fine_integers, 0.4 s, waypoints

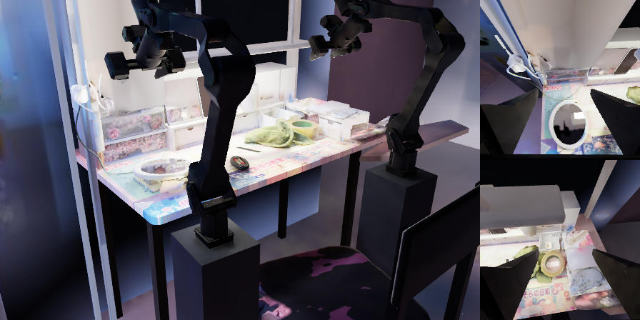R 356 -314 278, 76 -1 -65, -1 -100 1, 86. L 356 311 279, 76 0 -65, 0 -100 0, 86. Camera -685 696 508, 77 -51 -39, -55 -83 0
35563,-31353,27779,28447,-96,13091,8600,35632,31108,27941,28503,69,13147,8579

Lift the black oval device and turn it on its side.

35563,-31353,27779,28447,-96,13091,8600,34135,27230,25199,28485,-438,12013,8579
